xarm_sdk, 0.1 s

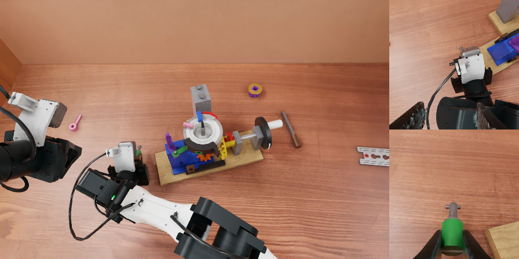R 352 238 51, 86 0 -51, 4 -100 7, 16. L 257 296 310, 55 -14 -82, -24 -97 0, 42. Camera 54 8 754, 49 8 -87, 5 -100 -6
right.set_servo_cartesian([351.9, 238.5, 50.7, 172.0, -59.3, 9.4])
right.set_gripper_position(151)
left.set_servo_cartesian([257.0, 296.4, 309.6, 179.9, -34.9, -13.7])
left.set_gripper_position(387)

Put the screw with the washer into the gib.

right.set_servo_cartesian([319.1, 221.9, 113.9, 179.2, -63.1, -0.5])
right.set_gripper_position(0)
left.set_servo_cartesian([257.2, 296.5, 309.4, 179.9, -34.9, -13.7])
left.set_gripper_position(398)
